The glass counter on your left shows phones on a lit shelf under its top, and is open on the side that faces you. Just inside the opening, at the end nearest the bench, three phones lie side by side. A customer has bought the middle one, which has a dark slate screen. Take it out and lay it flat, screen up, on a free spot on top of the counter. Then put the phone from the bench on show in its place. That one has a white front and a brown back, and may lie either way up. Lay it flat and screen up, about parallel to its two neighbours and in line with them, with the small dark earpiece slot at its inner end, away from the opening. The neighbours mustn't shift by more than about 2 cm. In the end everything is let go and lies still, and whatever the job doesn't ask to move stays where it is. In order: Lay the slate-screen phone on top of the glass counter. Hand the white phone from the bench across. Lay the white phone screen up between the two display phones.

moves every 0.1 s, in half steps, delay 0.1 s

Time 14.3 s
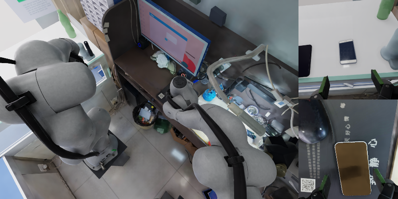C565 R546742361512598517583500444088e557615253 L368698398439557556568500574087e436581294

R506512501
R506510501
R507510503500498500500
R507510503
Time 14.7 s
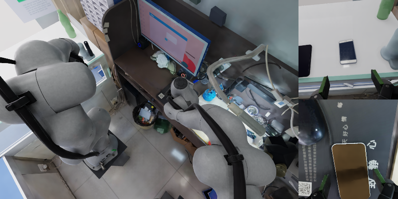C565 R547744360512598517583500444088e557616253 L368698398439557556568500574087e436581294

R507508503
R502510503
R500510503
R500512503
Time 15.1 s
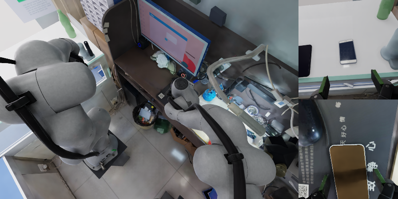C565 R548746360511598517583500445088e558617254 L368698398439557556568500574087e436581294

R501512504
R501510504
R498508504
R500508503
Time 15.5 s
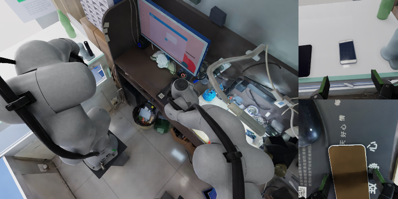C565 R548747360511598517583500445088e558618254 L368698398439557556568500574087e436581294

R500512503
R500512503
R500500500
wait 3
R500496500
R500490500
R500492500500500500460
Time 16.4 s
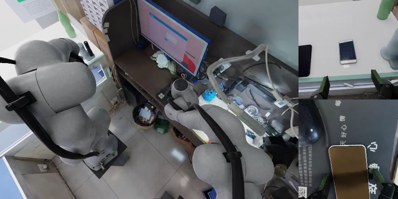C565 R548747361512598517583500445088e557617254 L368698398439557556568500574087e436581294

R498496501500500500460
R497500500500500500460
R498500501500500500460
R500502500498500501460
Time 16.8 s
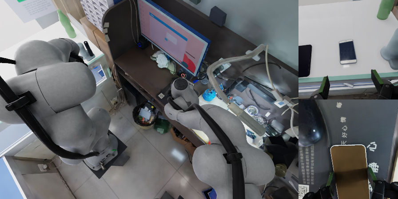C565 R548746360512598517583500445068e557617254 L368698398439557556568500574087e436581294

R501502502500500500460
R501502502500500500460
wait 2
R499488498 L516518501495498496500
R498476497 L532538499491496494500
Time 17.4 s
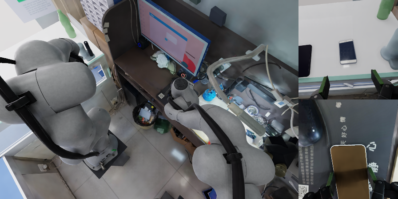C565 R548746360512598517583500445068e557616253 L369699398440558555567500574087e435581295

R492462489 L550560501484494492500
R486458481 L556568499480492490500
R478456474505494506490 L566572499476492488500
R474454472510490510490 L568572498476492488500
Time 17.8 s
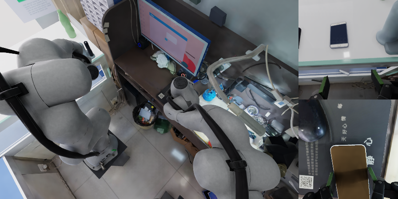C565 R545738358511598519584501446068e557610249 L381712398443569544564505576087e430582300

R477456475516484515490 L574570496474490484500
R478462479517480517490 L578568495471490484500
R478466486519480519490 L578562495470490482500
R479466488519480519490 L582560490470490482500
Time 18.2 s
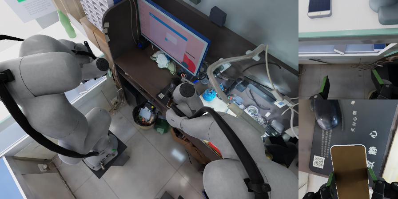C565 R540730354497595531589517458068e561603241 L397727396450583525560513579087e422584308

R474462492520480518490 L584550486468490479500
R473462490522480516490 L584542486466490477500
R470462492522480514490 L587530484462488475500e485522543
R468460493522482514490 L591526479460488472500e486524545
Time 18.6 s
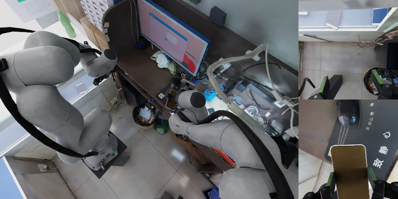C565 R535722353481588544592532476068e569601237 L415737393464593500557522579087e414589318

R466458497523484515490 L593508475458488469500
R462458498525482514490 L588496471458486466500
R460458499525482514490 L589482470457488465500
R457454502525482514490 L590472471455488466500
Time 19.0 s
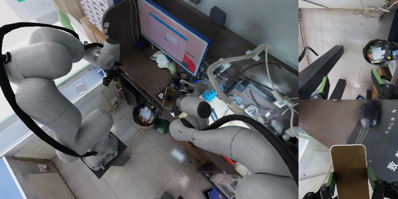C565 R527713352467577555590543494068e578603234 L435737386488594469556532576087e409595326

R455450506525482514490 L594460474455490468500
R455450506524482512490 L594456479455490468500e485542551
R454452508523482511490 L596452482453492470500e494548556
R460454509520484510490 L595448485453494470500
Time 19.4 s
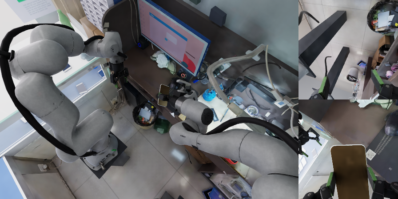C565 R517704354453563562585550514068e587608233 L455728381511579439559544568087e404604335

R467462509517486510490 L595446488452494471500
R471466508513488508490 L592444490452492471500
R477472506511492505490 L594440494451494474500
R483476507508494504490 L595434495452496475500e529572560
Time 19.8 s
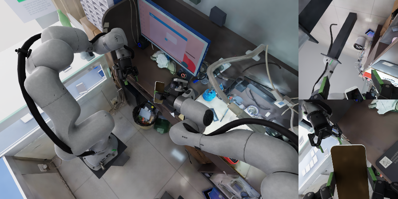C565 R511698355445554563581553526068e593614234 L475716378529549418566552554087e404619348

R492486503505498504490 L595432498451498474500e538572556
R500494503 L594432501451498474500
R503496500 L588434503455498476500
R498494501 L582438505459498478500
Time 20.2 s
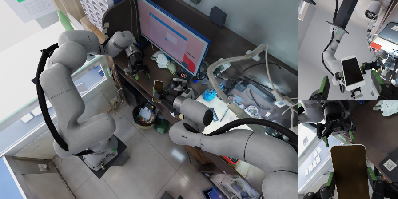C565 R510697355443552564580554527068e594616235 L494702376536511407576554536087e409634358

R498494501 L560450504469498485500
R501494502 L542466504479498491500
R501494502 L518486501491498494500
R501494502 L506494501
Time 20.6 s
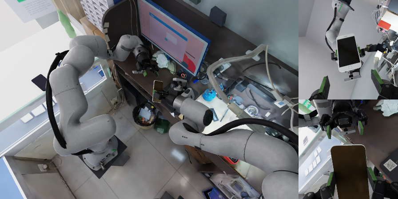C565 R510697355443552564580554527068e594616235 L504694377537493407580553528087e413643362

R501494502
R501494502
R500496500
hold
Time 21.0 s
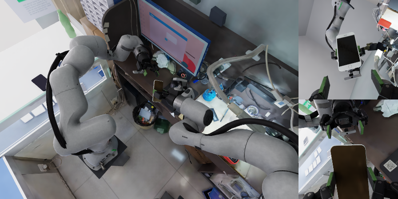C565 R510696356443552564580554527068e594616235 L504694377537493407580553528087e413642362

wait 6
L509500479
L519498454
L526496437
L523494439
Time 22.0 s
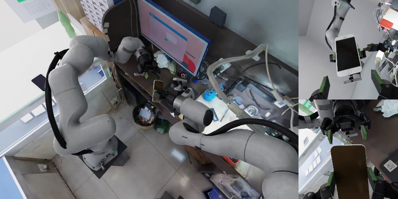C565 R510696356443552564580554527068e594616234 L507694369537493407580553528087e412639361

L517494448
L518496453498500501500e502466489
L515496462e506470491
L512496469
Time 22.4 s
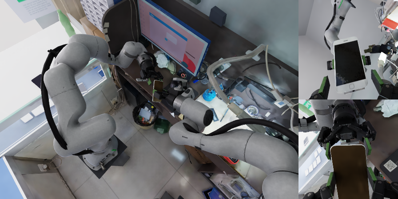C565 R510696356443552564580554527068e594616234 L511693359537492407580554527087e411633359

L507496485501500502460
L500498497500500500460
L500496503500500500460
L500496500500500500460
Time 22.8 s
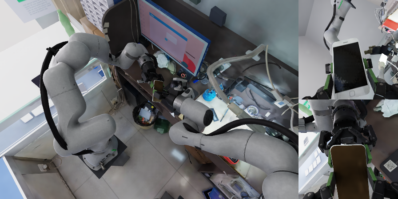C565 R510696356443552564580554527068e594616234 L512693357537493407580554528069e412631358

L499496498500500500460
L499496498500500500460
L499498498500500500460
hold
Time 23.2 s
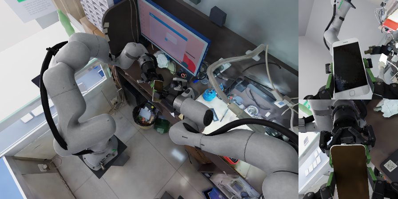C565 R510696356443552564580554528068e594615234 L512693357537493407580554528069e412631358

hold
R500500500499500498520 L500498500
R500500500499500498520 L500496500
R500500500500500500520
R500500500500500500514 L499496498
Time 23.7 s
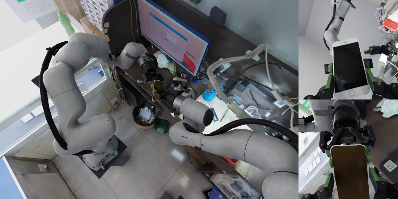C565 R510696356444552564580553527083e595615233 L512693357537493407580554528069e412631358

R515490484500500500505 L477504516504504499490
R529480469 L455512537509508499490
R553472444 L415528542520522500490
R564472431 L391544530530532500490
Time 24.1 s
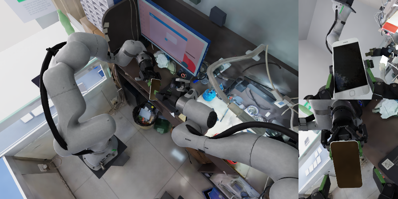C565 R516692350444552565580553527088e599614226 L502696363530501405582551526069e412630358

R564474431 L381550512537538500490
R557478439 L378548505540540501490e515448479
R537486459 L376550496540540501490e511430467
R525490470 L379552494542540499490
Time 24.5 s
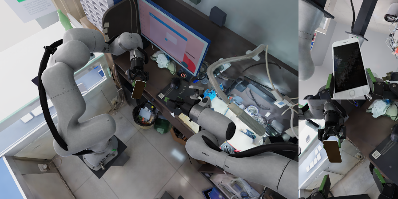C565 R529687338444552564580553527088e609614210 L476707365502529404588545516069e413624354

R508496487 L384558493541540502490
R500498497 L379560494542538504490
R496500501 L381564500544536505490
L383564506546534509490e509420427
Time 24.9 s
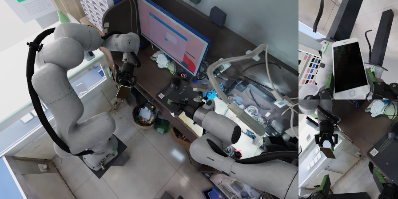C565 R529686336444552564580553527088e611615206 L451720365475557421589545504069e413609344

L389572514545532512490e519432434
L392576519548530515490
L401582527547524518490
L404586535548518519490
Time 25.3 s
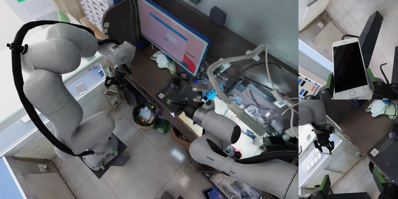C565 R529686336444552564580553527088e611615206 L428735370454575452584554503069e415598334

L418582544548514519490
L431578545548510519490
L444572546545506514490e502520526
L448568545546504509490e498524528
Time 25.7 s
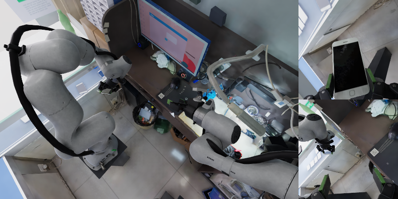C565 R529686336444552564580553527088e611615206 L413751378441579483577561518069e413599334

L453560544546500502490
L458556541546498499490
L464552539545496494490
L471548541546496492490
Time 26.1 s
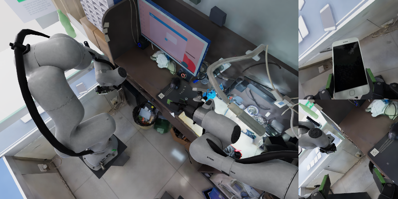C565 R529686336444552564580553527088e611615206 L403763387441581509577551539069e410605339

L477542539543496488490
L477540539544496486490
L479542540544494483490
L478540541544494483490e466540517
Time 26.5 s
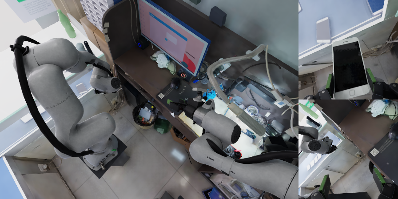C565 R529686336444552564580553527088e611615206 L398771394449580532578528556069e403612342

L472546550543494484490e455554520
L468550558544494486490
L455556567532496489490
L444556573519500491490e420584499
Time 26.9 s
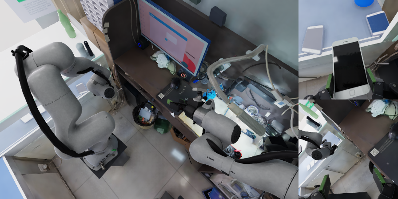C565 R529686336444552564580553527088e611615206 L391781405454572552577503564069e393623345

L445540577506500495490e431568490
L449528569
L461514558
L472508557
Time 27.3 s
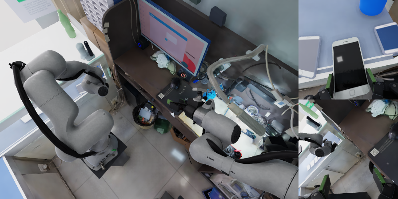C565 R529686336444552564580553527088e611615206 L379787419455572553577500564069e382635344

L475512540e480532497
L472516533e473536493
L479518522
L489516518
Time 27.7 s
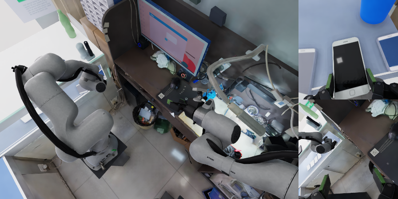C565 R529686336444552564580553527088e611615206 L373790425455572553577501564069e380640345

L503508515
L503502508
L498498504
hold
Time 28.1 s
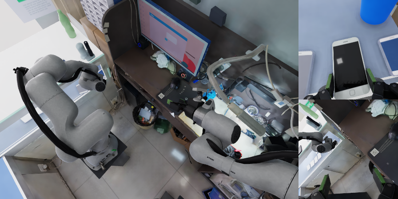C565 R529686336444552564580553527088e611615206 L374791426456572553577500564069e380642345

hold
hold
L500498503502500499518
L501498502502500499518
L500498500500500500518
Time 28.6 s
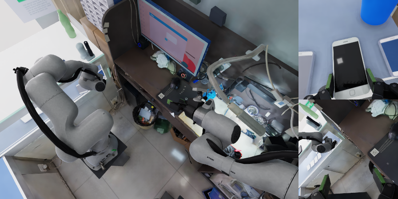C565 R529686336444552564580553527088e611615206 L374791427456572554577500564075e380642345

L502498499500500500511
L518490480
L532480462
L551468438
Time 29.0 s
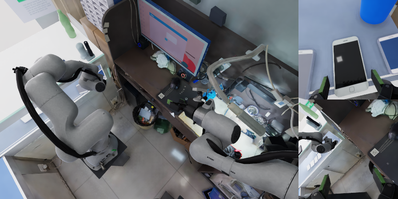C565 R529686336444552564580553527088e611615206 L377790423456572553577500564086e380639344

L562466428e494454475
L566454420499500498500e494446467
L560444422498500497500
L539446442
